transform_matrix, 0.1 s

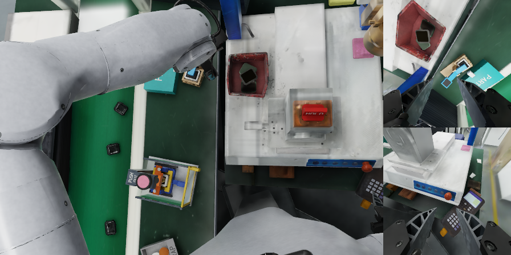R -10 -305 24, 67 -3 -74, -4 -100 1, 38. L 454 -14 102, 25 -7 -97, -18 98 -12, 48. Camera 136 -40 829, 20 15 -97, -31 -93 -21
right matrix: 0.741 -0.039 0.671 -0.010 -0.024 -0.999 -0.032 -0.305 0.671 0.007 -0.741 0.024; gripper: 0.038
left matrix: -0.952 -0.176 0.252 0.454 -0.199 0.978 -0.068 -0.014 -0.234 -0.115 -0.965 0.102; gripper: 0.048

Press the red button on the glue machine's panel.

right matrix: 0.743 -0.038 0.668 -0.012 -0.026 -0.999 -0.027 -0.302 0.668 0.003 -0.744 0.024; gripper: 0.040
left matrix: -0.952 -0.175 0.250 0.454 -0.198 0.978 -0.069 -0.014 -0.233 -0.116 -0.966 0.102; gripper: 0.047
